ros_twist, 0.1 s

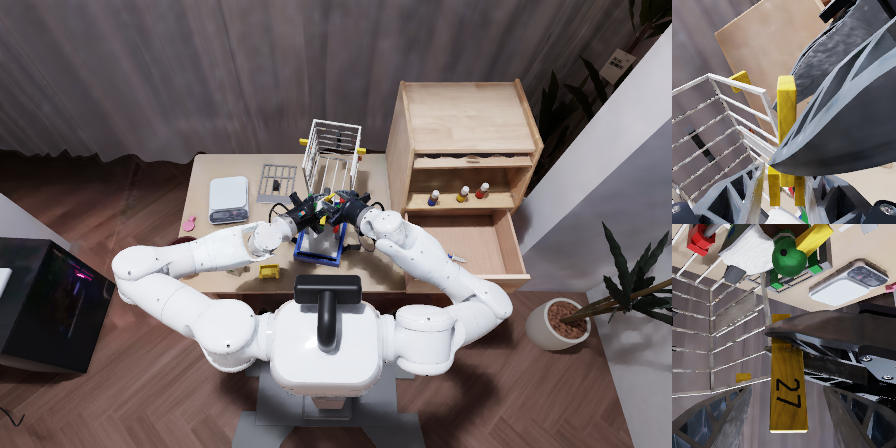R 447 -1 301, 69 59 -42, -65 76 0, 49. L 462 12 253, 69 -69 -24, -72 -59 -36, 22. Camera -173 -10 1274, 48 -1 -88, 1 -100 1

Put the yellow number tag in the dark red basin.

right_twist: {linear: {x: -0.102, y: -0.126, z: 0.027}, angular: {x: -0.08, y: 0.24, z: -0.23}}
right_gripper: {position: 0.049}
left_twist: {linear: {x: 0.000, y: 0.000, z: 0.000}, angular: {x: 0.00, y: 0.00, z: 0.00}}
left_gripper: {position: 0.000}
